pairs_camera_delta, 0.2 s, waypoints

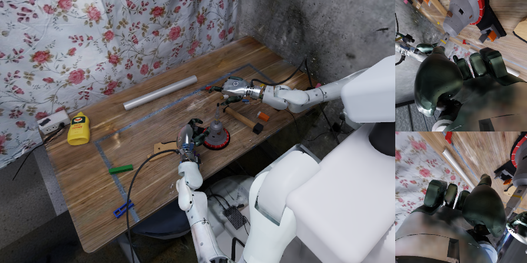R 94 -160 1131, -61 35 71, 69 67 26, 68, tips 35 -119 246, 38 -202 247, 37 -138 147, 59 -137 142, 72 -143 123. L 31 -25 1044, 68 -30 67, -69 -57 44, 32, tips -33 150 231, -32 192 229, -9 153 138, 12 156 132, 27 165 118. Camera 1002, 0 -59 -81

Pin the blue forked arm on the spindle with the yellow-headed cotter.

R: position x=+39 y=-20 z=+14 rotation rx=+4.0 ry=+7.7 rz=-2.0 grip=-32 thumb thumb_x=+3 thumb_y=-8 thumb_z=-1 index index_x=+2 index_y=+11 index_z=-1 | L: position x=-52 y=+43 z=-22 rotation rx=-10.4 ry=-9.7 rz=+7.1 grip=+10 thumb thumb_x=-1 thumb_y=-3 thumb_z=+1 index index_x=-1 index_y=+4 index_z=+1 ring ring_x=+0 ring_y=+0 ring_z=+0
